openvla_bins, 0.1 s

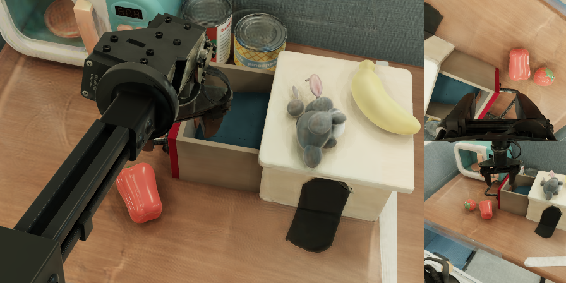R -33 -11 534, -5 35 94, -96 23 -13, 52. Camera 579, 0 -54 -84

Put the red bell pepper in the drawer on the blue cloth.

120 137 138 119 131 129 255
